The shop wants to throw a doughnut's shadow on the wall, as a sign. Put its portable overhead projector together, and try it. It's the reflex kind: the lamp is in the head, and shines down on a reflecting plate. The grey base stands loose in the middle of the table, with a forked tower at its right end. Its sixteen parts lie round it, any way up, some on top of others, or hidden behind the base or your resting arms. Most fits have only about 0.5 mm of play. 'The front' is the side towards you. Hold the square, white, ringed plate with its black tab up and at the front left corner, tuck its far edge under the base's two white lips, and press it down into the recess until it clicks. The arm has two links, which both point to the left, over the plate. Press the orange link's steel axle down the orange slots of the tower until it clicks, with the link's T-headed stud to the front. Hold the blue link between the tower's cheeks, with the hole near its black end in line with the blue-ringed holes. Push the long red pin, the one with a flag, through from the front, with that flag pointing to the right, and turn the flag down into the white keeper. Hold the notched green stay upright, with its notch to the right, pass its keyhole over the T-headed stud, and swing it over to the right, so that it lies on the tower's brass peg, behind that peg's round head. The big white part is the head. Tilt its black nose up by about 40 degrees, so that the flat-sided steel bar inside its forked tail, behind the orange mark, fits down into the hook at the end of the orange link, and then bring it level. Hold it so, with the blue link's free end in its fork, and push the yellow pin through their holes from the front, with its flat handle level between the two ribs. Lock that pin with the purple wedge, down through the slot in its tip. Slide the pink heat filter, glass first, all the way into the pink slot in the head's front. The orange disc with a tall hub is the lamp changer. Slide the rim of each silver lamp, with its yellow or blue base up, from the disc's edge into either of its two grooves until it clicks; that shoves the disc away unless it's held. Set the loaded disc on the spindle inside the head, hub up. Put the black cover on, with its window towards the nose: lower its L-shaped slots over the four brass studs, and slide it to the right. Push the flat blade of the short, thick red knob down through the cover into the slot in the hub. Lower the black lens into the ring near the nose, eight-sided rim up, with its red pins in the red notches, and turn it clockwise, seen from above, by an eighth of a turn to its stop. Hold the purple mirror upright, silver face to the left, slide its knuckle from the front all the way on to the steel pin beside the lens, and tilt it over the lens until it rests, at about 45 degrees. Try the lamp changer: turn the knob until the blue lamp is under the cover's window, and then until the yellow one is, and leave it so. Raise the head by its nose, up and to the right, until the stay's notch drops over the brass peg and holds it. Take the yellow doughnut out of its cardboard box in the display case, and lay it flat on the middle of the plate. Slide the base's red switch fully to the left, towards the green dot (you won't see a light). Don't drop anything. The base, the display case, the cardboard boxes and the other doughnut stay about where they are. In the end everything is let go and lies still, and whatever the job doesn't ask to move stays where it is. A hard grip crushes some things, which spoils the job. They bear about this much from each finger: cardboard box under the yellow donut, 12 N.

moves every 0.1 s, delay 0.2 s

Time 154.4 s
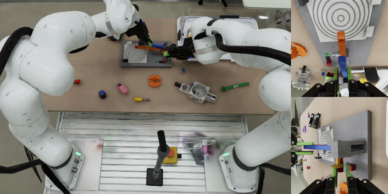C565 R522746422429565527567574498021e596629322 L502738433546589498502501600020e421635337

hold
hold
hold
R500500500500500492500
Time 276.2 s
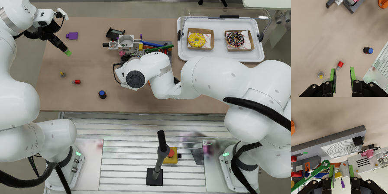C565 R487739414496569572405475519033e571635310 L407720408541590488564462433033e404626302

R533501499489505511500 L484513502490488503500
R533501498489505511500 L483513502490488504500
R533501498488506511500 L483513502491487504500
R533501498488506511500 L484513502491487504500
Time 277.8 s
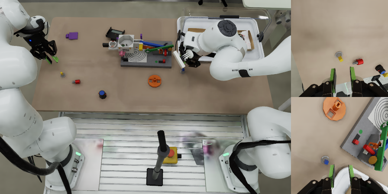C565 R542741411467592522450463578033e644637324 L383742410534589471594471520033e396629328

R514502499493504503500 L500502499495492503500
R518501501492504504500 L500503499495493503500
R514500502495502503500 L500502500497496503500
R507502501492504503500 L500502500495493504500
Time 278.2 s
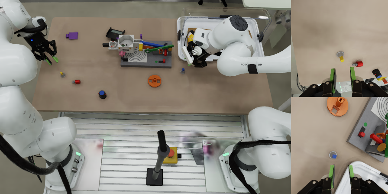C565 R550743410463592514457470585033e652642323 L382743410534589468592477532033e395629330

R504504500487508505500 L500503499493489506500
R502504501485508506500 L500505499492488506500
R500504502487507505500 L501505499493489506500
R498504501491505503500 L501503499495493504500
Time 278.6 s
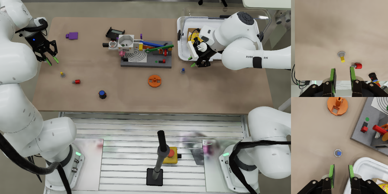C565 R553744409458591504466481592033e657646325 L382745409532588465588486545033e395630332

R497504501491505502500 L500502499495493504500
R498504501489506503500 L500503500494491505500
R499504502490505503500 L500503500494492505500
R499501503495502502500 L501502500497497503500
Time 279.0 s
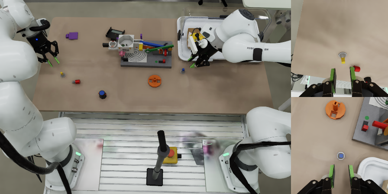C565 R552747408453588492477496597033e658649330 L383746409531587461581497559033e394631334

hold
R500498502
R501498502
R501498502
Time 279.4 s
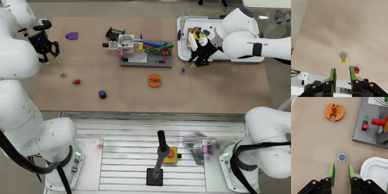C565 R552748409451587489478500598033e659651332 L383747409530587460579501561033e394631335

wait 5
R493512498 L503508497500501500500
R487522496 L506515494500503499500
R487520498 L506513495
R491516501 L504510497
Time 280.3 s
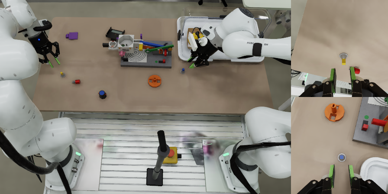C565 R550751408451586488478501598033e658651334 L384750407529587459581501559033e394631335

R495514501 L503508498500501500500
R492518499 L505511496
R491514499 L505510497
R497507502 L502505499
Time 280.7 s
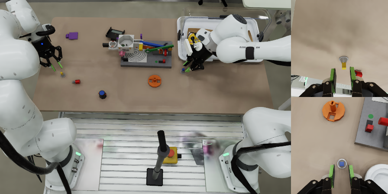C565 R546757407451586488478501598033e655652338 L385754406528586459582501558033e395632336

R500503502 L501504499
R501501502 L502505499
L503507498
L504508498
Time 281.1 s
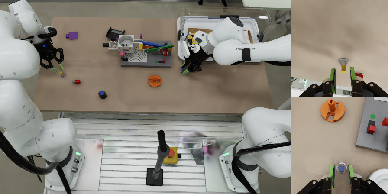C565 R545759407451586489478501598033e654652340 L386755405528587459582501558033e395632336

L504507498
L503507498
L502504500
L501502501
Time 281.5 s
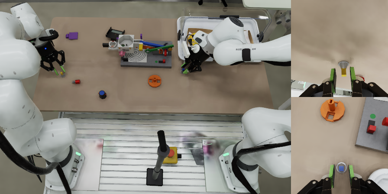C565 R546759407451586489478500598033e654652340 L387758403528587459582501558033e395632336

hold
hold
hold
R500500500501501500467 L501500501500501500467
R500500500500501500467 L500500501500501500467
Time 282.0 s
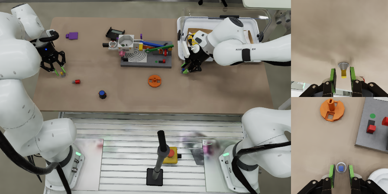C565 R546759408451587489478500598033e654652340 L387759403528587459582501558033e395632336

R500500499500500500471 L500499500500500500470
R500499500500500500481 L499500499500500500479
R500499500500500500490 L500500499500500500488
R500499499500500500490 L501500500500500500490
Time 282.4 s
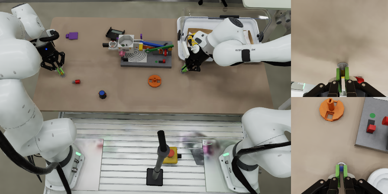C565 R546759408451587490479500598010e654651340 L387759404528587459582501557011e395632336

R500499499500500500490 L500500500500500500490
R500493500 L500492500500500500490
R500487500 L500484500
R495483497500502500490 L510478499501498500490
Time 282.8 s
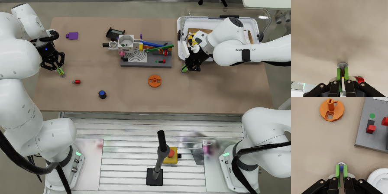C565 R545758408451587490479500598010e654651339 L387758404528586459582500557010e395631335

R490483493500503500490 L519479498501495501490
R485488489500504500490 L531488497501493501490
R485491489500505499490 L534494497501492501490
R484495489500506500490 L535499498501492501490
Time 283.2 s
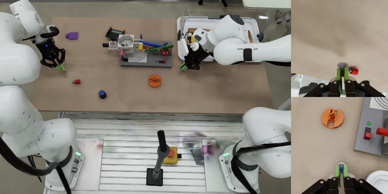C565 R543752406451587491482500598010e653649337 L392751403530587461579501561010e397630330

R483496489500506500490 L534500498501492501490
R483499489501506500490 L534500498501492501490
R484500490501505500490 L534500498502491501490
R484500490500505500490 L534500497502491501490
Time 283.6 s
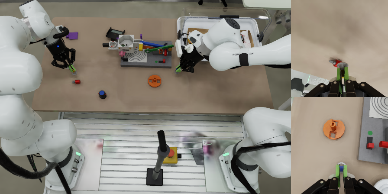C565 R535750401450587495491500600010e649645335 L409750402533588465571501570010e401628323

R485500491500505500490 L534500497501492501490
R486501492500504500490 L534500498501492500490
R487502492500504500490 L534500499501491500490
R488502493500504500490 L534500498501491500490
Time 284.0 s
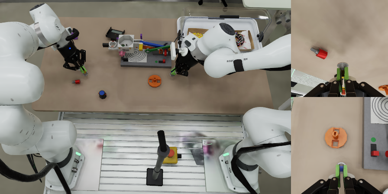C565 R529750397450587499497500600010e644642335 L423750400535589471562501578010e404627318

R489501494501504500490 L534500497501492501490
R489503494501503500490 L534500498501492500490
R490503496 L534500498501491500490
R493505498500502500490 L534500498500491500490
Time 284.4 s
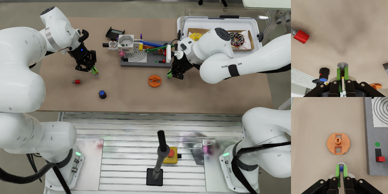C565 R525751395450587501502500600010e640640335 L435750399538589475553501585010e405626314

R495506499 L534500498500491500490
R496507499 L534500499501492499490
R496506499 L533500498501492499490
R496505500500501500490 L534500497500491499490
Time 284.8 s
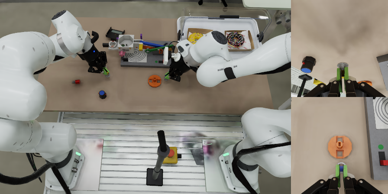C565 R522753393450587502504500600010e636639336 L451750398541589481541500591009e407626311

R496505500 L535499498500491500490
R496505499 L534500499501491499490
R497504500 L534500498501492499490
R498503500501501501490 L533500498500492499490
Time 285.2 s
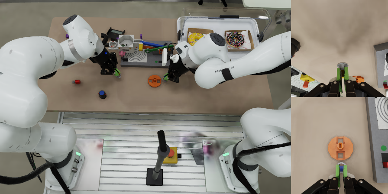C565 R521755393450587502505500600010e635638337 L465750396544589486530500596009e409626309

R498503500 L534500498500491499490
R498503499 L535500500500491498490
R498502500 L534502499500492498490
R499500502 L520501500500495499490
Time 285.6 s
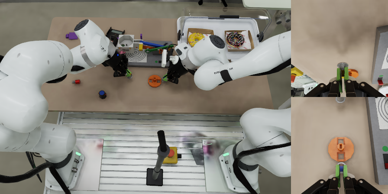C565 R520756392450586503506500600010e634638337 L478749395546588491519500598009e410626309

R499501502 L517501501500496500490
L516502501500495499490
L522502499500495499490
L514503500500496499490
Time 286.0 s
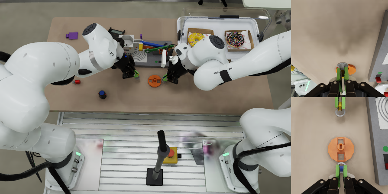C565 R520756392450586503506500600010e633638338 L487750394548588494512500599009e411627311

L507504501
L506507502
L507509501
L506507501500499499490
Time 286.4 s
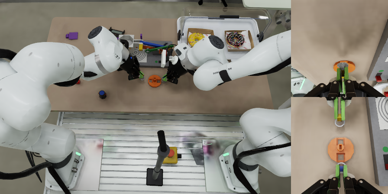C565 R520756393450586503506500600010e633638338 L492752394548587496508500600009e413627313

L504505501
L505505501
L505506501500499500490
L504505501
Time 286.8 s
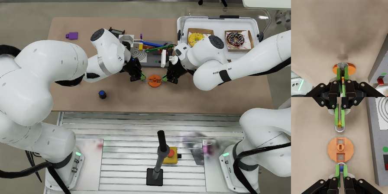C565 R520756393450586503506500600009e633638338 L494754394549587496507500600009e414628316

L502502501
hold
hold
hold
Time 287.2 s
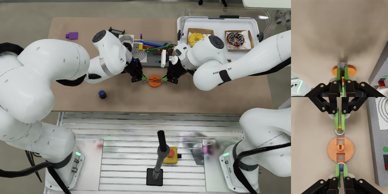C565 R520756393450586503506500600009e632638338 L495756394549587496506500600009e414628318

hold
R499502499 L502502501
R497505499500500499490 L504504501501500499490
R496506499 L504506501
R496505500 L503506501
R498504501 L502504501
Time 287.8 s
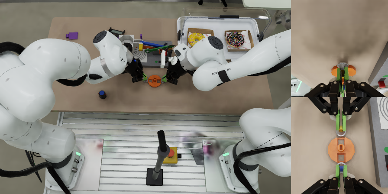C565 R519757392450587503505499600009e631638339 L496757394549587497506500600009e415628319

R500503500 L502502501
R497501500 L504501500
R495501500 L505501500
R493500500 L507501500
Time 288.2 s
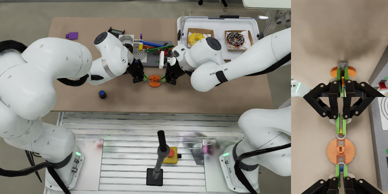C565 R518759393450587503506499600009e629638340 L497758394550587497506500600009e415629320

R493500500 L507501500
R495500500 L506500500
R494500500 L506500500
R493500499 L507500499
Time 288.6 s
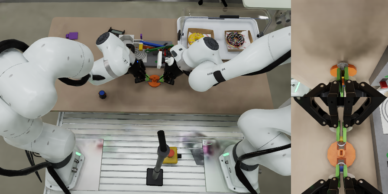C565 R516759393450587503505499600009e627638341 L499758394550587497506500600009e416629321

R495500500 L505501500
R495500500 L505501500
R494500500 L506500500
R494500499 L507500500
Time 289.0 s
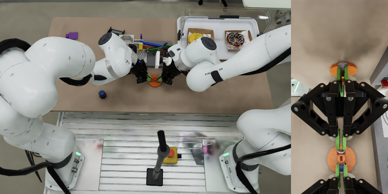C565 R514759393450587503506499600009e625638342 L501758394550587497506500600009e416629322

R496500499 L504501500
R500500500 L500500500
hold
hold
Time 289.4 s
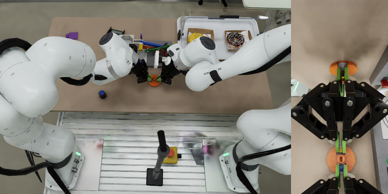C565 R513758393450587504506499600010e624638342 L502758394550587498506499600009e416629322

hold
R500500500500500500514 L500500500500500500514
R500500500500500500509 L500500500500500500509
R500500500500500500509 L500500500500500500509
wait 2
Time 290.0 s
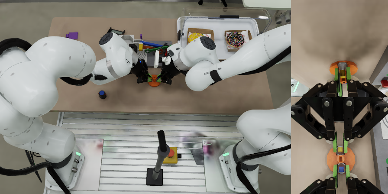C565 R513758394450587504506499600018e625638342 L502758394550587497506500600018e416629322

hold
R501497499500500500519 L496493500
R503495499500500500519 L492486500
R505493500500500500516 L484477501501502501500
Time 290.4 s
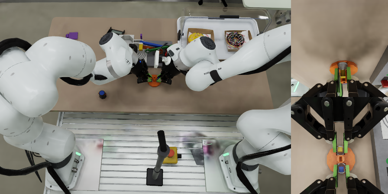C565 R513758394450587504506499600022e625638342 L502758394550587498506499600018e416629321

R505494499500500500506 L479475501502504501500
R504493499 L475476503504507501500
R504492498 L474478504505510502500
R504489499500500499500 L472480506505511502500
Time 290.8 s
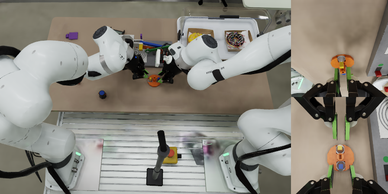C565 R514756394450587504506499600037e627638340 L496749395550587498510496599018e413627314

R505489499 L473479507505511502500
R504488499500500498500 L472480507506510501500
R504488499 L473480506506510502500
R500491499500500496500 L472481506505510502500
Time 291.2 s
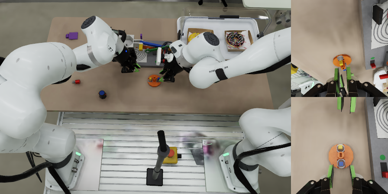C565 R515752393451587503505499600037e629637337 L485740398548588498526488596018e410626306

R497495500500500494500 L472481507505510502500
R494497500500500492500 L472481508505511502500
R492496500500500493500 L473481506505511502500
R494496500499499494500 L473480507505511502500
